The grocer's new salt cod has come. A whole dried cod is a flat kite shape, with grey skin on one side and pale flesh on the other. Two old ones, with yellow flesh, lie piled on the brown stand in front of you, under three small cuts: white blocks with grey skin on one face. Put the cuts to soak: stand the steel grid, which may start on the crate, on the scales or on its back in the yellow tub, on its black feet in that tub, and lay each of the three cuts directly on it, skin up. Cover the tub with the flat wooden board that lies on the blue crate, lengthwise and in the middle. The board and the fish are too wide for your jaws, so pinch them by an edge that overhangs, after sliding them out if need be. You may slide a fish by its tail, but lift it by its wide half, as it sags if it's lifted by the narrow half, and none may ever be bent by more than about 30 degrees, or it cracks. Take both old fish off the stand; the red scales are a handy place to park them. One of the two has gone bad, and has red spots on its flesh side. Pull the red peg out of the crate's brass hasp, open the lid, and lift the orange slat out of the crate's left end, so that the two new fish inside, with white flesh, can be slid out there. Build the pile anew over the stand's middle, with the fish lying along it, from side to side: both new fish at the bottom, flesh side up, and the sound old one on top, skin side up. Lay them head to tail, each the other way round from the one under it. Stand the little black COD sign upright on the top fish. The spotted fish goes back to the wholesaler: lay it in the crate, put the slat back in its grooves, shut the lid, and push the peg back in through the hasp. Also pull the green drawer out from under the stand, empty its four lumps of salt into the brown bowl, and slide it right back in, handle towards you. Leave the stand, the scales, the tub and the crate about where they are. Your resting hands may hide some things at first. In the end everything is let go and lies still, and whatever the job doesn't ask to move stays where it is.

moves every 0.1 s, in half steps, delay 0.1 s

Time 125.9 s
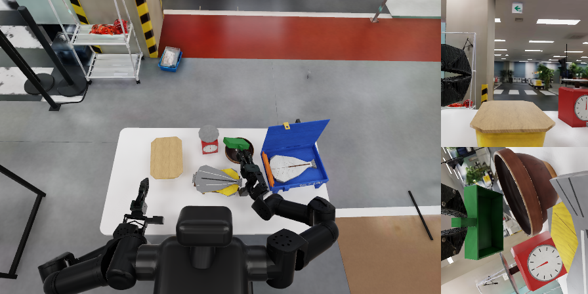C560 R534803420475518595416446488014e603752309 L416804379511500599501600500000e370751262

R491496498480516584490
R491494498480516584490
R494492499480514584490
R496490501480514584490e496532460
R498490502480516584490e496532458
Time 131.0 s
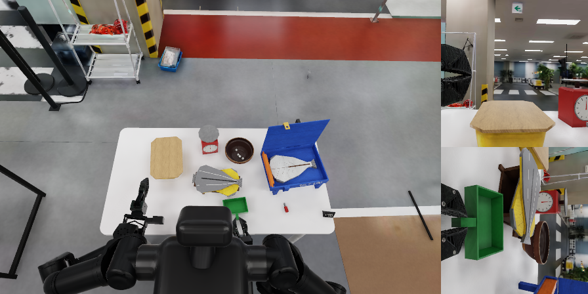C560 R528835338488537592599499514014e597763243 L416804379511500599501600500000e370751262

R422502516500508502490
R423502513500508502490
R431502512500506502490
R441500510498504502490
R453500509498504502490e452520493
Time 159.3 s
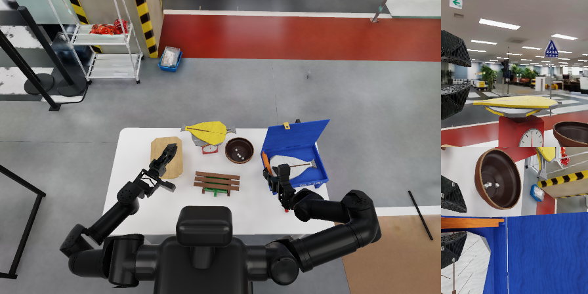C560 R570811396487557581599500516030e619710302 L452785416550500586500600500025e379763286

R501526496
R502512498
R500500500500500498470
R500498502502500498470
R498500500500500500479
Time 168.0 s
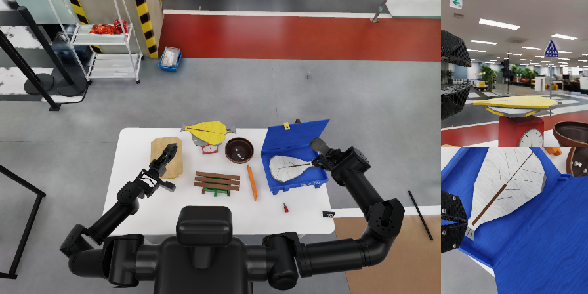C560 R623791398494589544561468573000e622701291 L452785416550500586500600500025e379763286

R542532514504470477500
R533536514504470477500
R529538513504470479500
R530534517506470478500
R527532515506474480500
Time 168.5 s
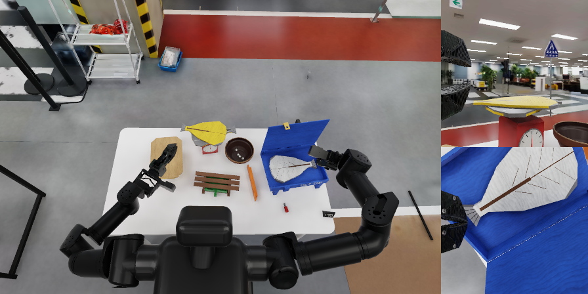C560 R631799403498587548530454584000e620701296 L452785416550500586500600500025e379763286

R521526512505478483500
R518522511504482487500
R512512508501490494500
R511508506501492494500
R508506509502490491500
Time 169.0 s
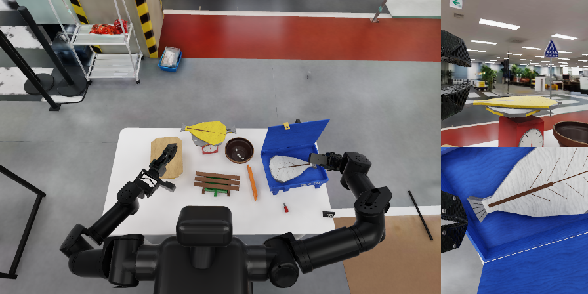C560 R635803405500586551514449585000e619702300 L452785416550500586500600500025e379763286

R509510506502490491500
R507510507503490493500
R510510508503490493500
R510508508502490491500
R507504505501494494500
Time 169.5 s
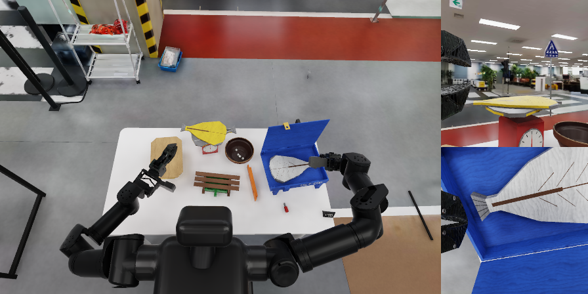C560 R637806407501585553502447585000e618703303 L452785416550500586500600500025e379763286

hold
hold
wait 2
R502516502
R503534504
R504546499
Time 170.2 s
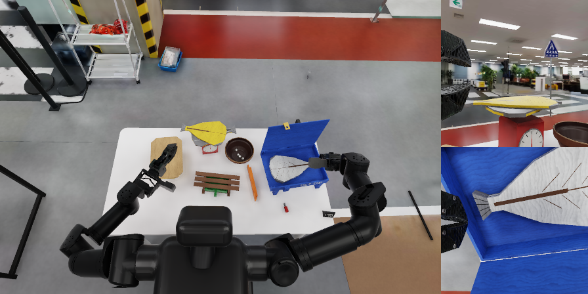C560 R638808408501584554501446584000e617705305 L452785416550500586500600500025e379763286

R502546498
R502544498
R500544498
R485526495
R470510492
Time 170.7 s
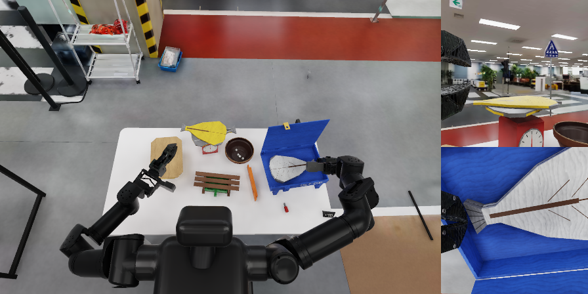C560 R637818407501585553501447585000e615708309 L452785416550500586500600500025e379763286

R454500495500496502500
R449502492503490504500
R443504491505482503500
R443504489507478503500
R439504490507476503500
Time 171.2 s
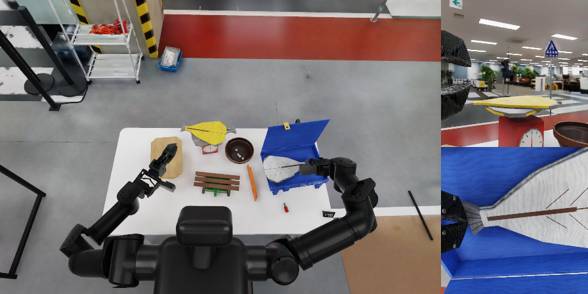C560 R625817407495582557491443582000e616707308 L452785416550500586500600500025e379763286

R441504489507476503500
R439504492507476503500
R442504493507476503500
R468494494502486502500
R493486495
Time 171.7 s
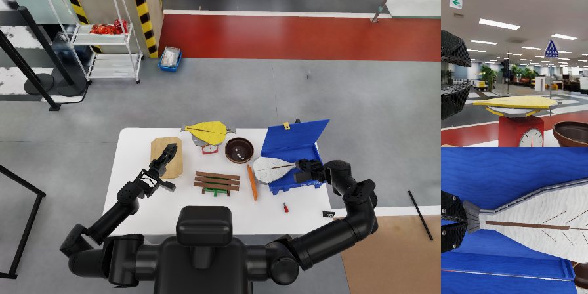C560 R613817406483578559478438575000e616706307 L452785416550500586500600500025e379763286

R485486497
R466498493
R451504489
R449504488
R474482493e509498476
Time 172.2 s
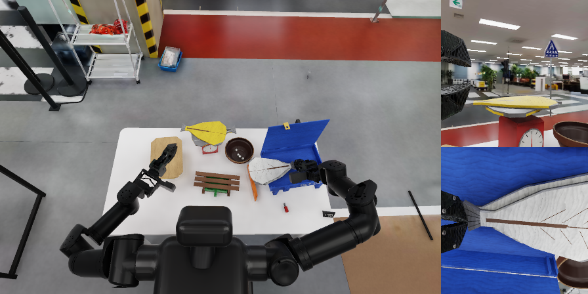C560 R604816405482579559477438575000e617704304 L452785416550500586500600500025e379763286

R499462496e515498464
R509436504
R501426504
R498450502
R499480504
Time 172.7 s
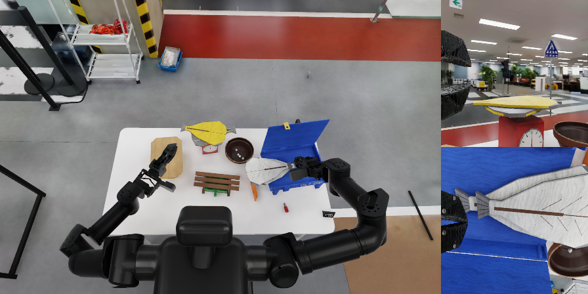C560 R604803405482579559477438575000e620703297 L452785416550500586500600500025e379763286

hold
R502504498
hold
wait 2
R475498495507496505514
R449494492516494509510
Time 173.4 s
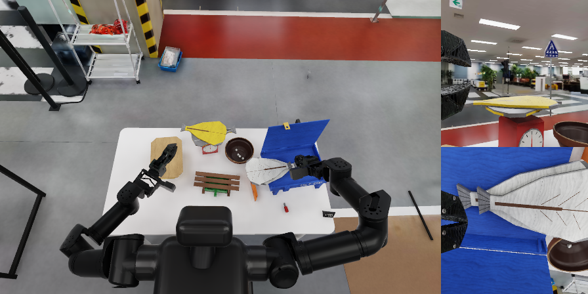C560 R603803405481577561476436574001e621705294 L452785416550500586500600500025e379763286

R431494483519494513521
R427494480521492512516
R429492480521492512511
R433494470519494513509
R434494466521494514506
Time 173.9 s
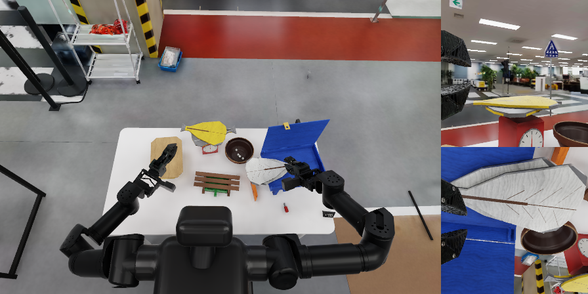C560 R585801401469562573481421559023e624712284 L452785416550500586500600500025e379763286

R443498458518492509505e485664374
R444504452518492509500e479702345
R426496454525492513500e471718332
R399492445528488517500e460718331
R391494436530486517500e450720322
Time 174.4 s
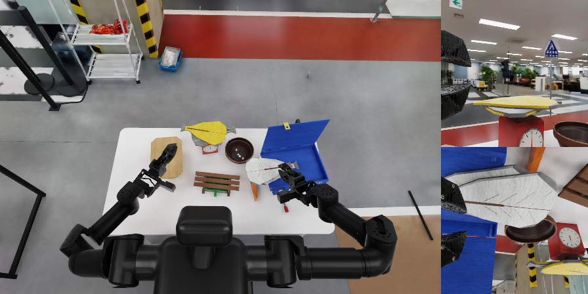C560 R578802392464551578482414548027e625713279 L452785416550500586500600500025e379763286

R390492430532486518500e443720316
R391492426532486518500e434720309
R393494423534486520500e426722303
R397498421536486519500e417724296
R403500423534486518500e410722294
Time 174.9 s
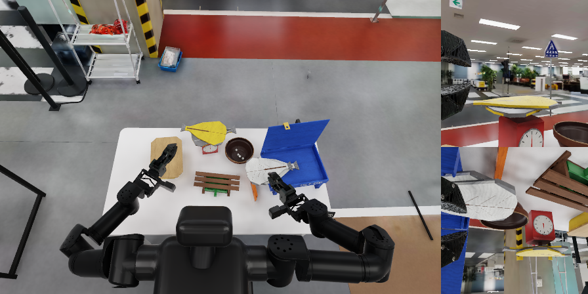C560 R565801382456535583487406532027e625718275 L452785416550500586500600500025e379763286

R422524426536486519500e400732296
R455566436522488516500e392740287
R492556469521494512500e390734273
R503562473518496511500e387732272
R516564478514498511500e386724274
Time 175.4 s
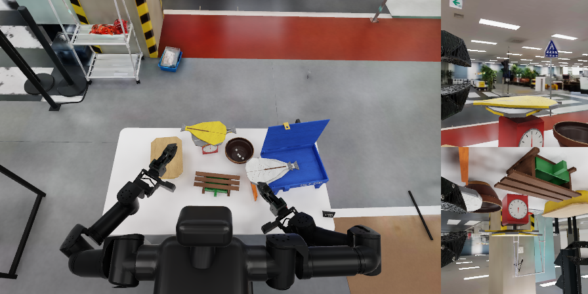C560 R552805372445511583494401509027e622730278 L452785416550500586500600500025e379763286

R531562484512502510500e387710280
R546558487509506506500e389690292
R567556487507510503500e395664309
R595558487505516497500e406628335
R619566484501522494500e426586372
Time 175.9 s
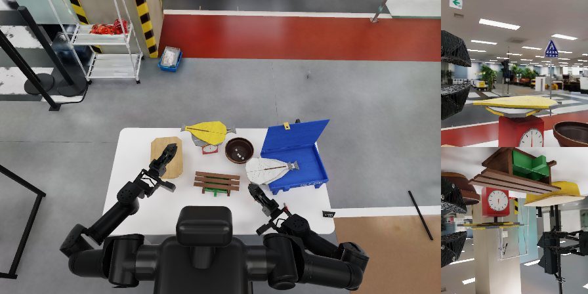C560 R544808372437498578503400499027e615749267 L452785416550500586500600500025e379763286

R609566482496520493500e450548422
R556538493498512498500
R513508504
R505504503
hold
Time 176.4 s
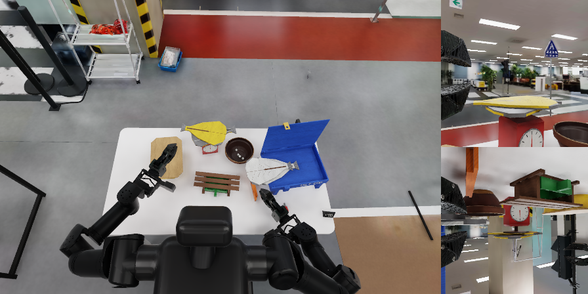C560 R558818370445501583500400501027e607759255 L452785416550500586500600500025e379763286

hold
hold
R492502510502498500500
R485502519
R480500531
R476500535
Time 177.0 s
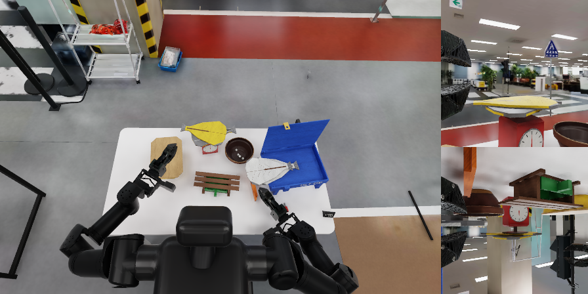C560 R556818373444500583500400500027e605761257 L452785416550500586500600500025e379763286

R476498535
R478498535
R484498524
R490498512
R497502505502500500473
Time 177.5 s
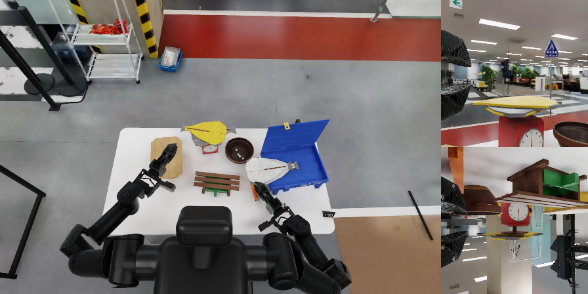C560 R551818380444500583500400500027e603765261 L452785416550500586500600500025e379763286

R500502502502500500473
R500502502500500500481
R500502500498500500492
R502502500498500500492
R502502500500500500492
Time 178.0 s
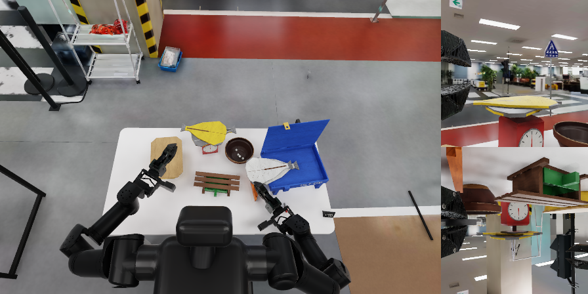C560 R551818380444499583500400499009e603765261 L452785416550500586500600500025e379763286

R502478498
R500454500
R500434502
R503430504
R502456502
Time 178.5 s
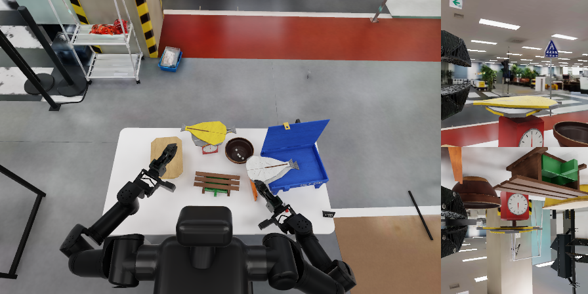C560 R551809380444500583500400500009e605761259 L452785416550500586500600500025e379763286

R500480500
R500494500
R500492502
R503492504
R503492504
R501494504
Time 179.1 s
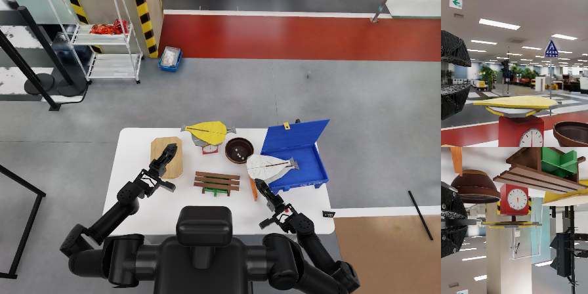C560 R551807380444500583500400500009e607759257 L452785416550500586500600500025e379763286

R500494502
R500496502
hold
hold
hold
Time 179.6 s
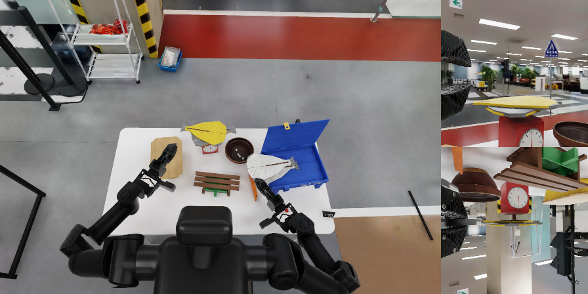C560 R551806380444499583500400499009e606760257 L452785416550500586500600500025e379763286

R473500497500504500492
R444498495500508500492
R420498487499510504492
R420498487499510504492
R418496490499510504492
R445496492499508504492
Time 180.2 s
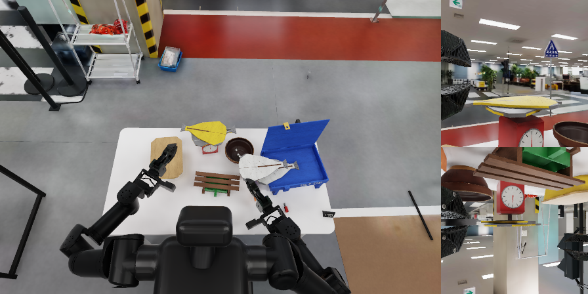C560 R536806379452500588499400499009e598767252 L452785416550500586500600500025e379763286

R445496492501508504492
R438500494500510500492
R416498490499510504492
R444494493499506504492
R444498495499506504492
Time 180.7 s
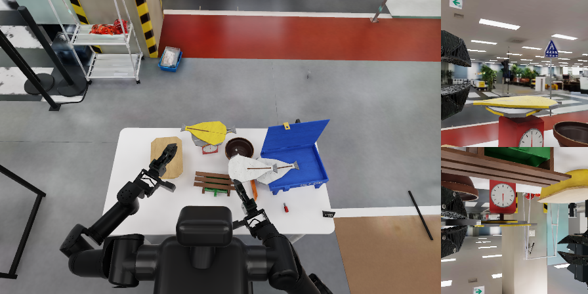C560 R523806378458499591500400499009e587773247 L452785416550500586500600500025e379763286

R436504496500508502492
R416508490499508504492
R446506494498506502492
R446512496499504504492
R440522498500506502492
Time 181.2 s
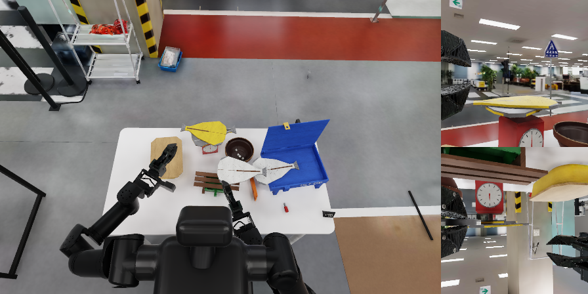C560 R509807377464499593500400499009e574779246 L452785416550500586500600500025e379763286

R421526493
R446516494e470514514
R453518497500502502492e476514521
R442528497500502500492
R423536493498502500492
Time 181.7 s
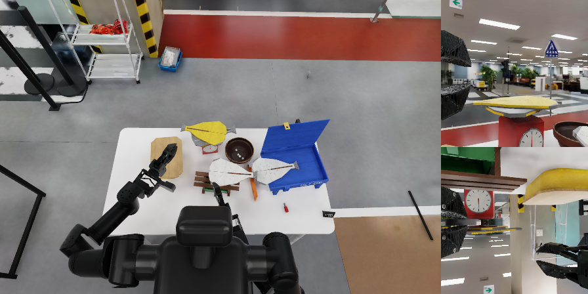C560 R495814376467499594501400499009e563783249 L452785416550500586500600500025e379763286

R448522496
R455528497e480512533
R451540498e478514543
R442538493
R467534496
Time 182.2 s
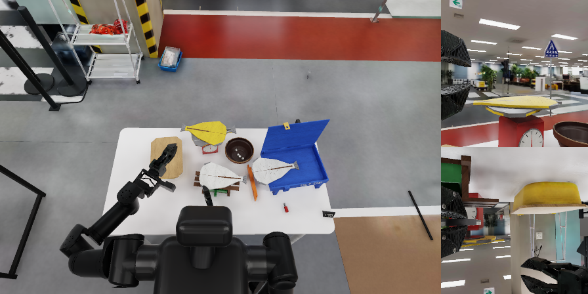C560 R485821376469499595501400499009e555786255 L452785416550500586500600500025e379763286

R488534500
R496524501500502500518e503504524
R496508501500502500518e506504519
R489496498502496500515
R493502495500498500507
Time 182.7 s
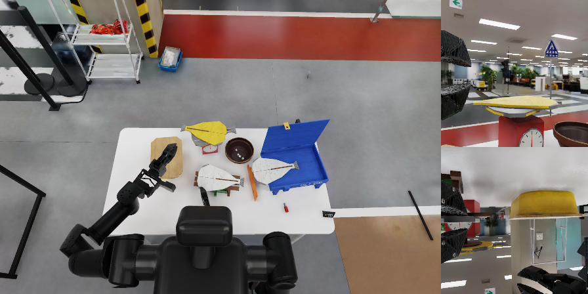C560 R482826376469498595501400498024e553787259 L452785416550500586500600500025e379763286

R497502496
R495502497
R495502497
R496502499
R508502470
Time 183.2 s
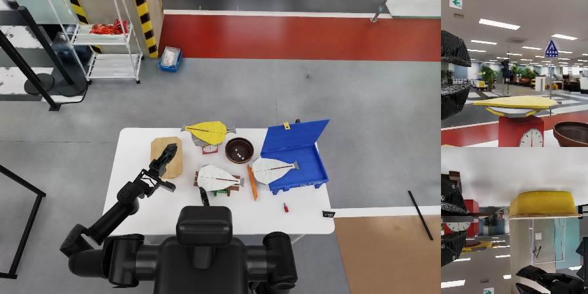C560 R482827376469498595501400499025e554787258 L452785416550500586500600500025e379763286

R516500448
R519504441
R519474443e549486470
R521442441e560480466
R508456460
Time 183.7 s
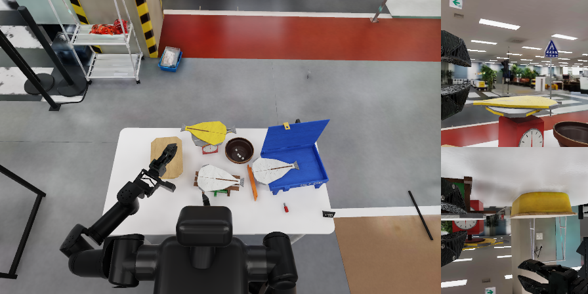C560 R486821363469498595501400499025e559785252 L452785416550500586500600500025e379763286

R503486483
hold
hold
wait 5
R525502503500508500500
R551500508500518500500
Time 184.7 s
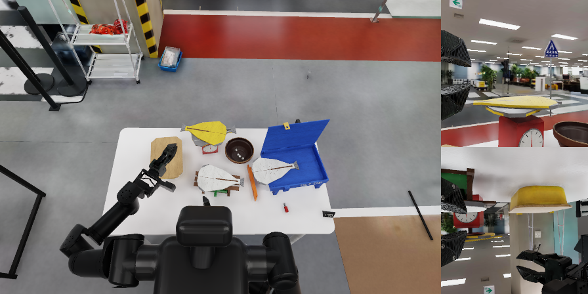C560 R488819361470498596501400499025e563783249 L452785416550500586500600500025e379763286

R567500511498524500500
R571498510498524500500
R567498509500524500500e499498496
R567498511500524500500e498500502
R564496512500522500500
